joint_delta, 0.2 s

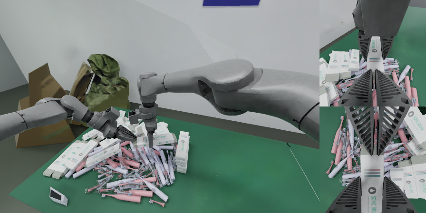R joints 44 9 -116 -50 37 -42 65, 556 80 187, 1 1 -100, 98 20 1, 63. L joints -3 70 65 -92 -40 13 -59, 545 165 217, 15 -71 -69, -98 -20 0, 7. Base. Camera 54 23 733, 84 1 -54, 1 -100 0

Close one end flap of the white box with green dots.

R500500500500500500500497 L512496502521506477498502 B500500500
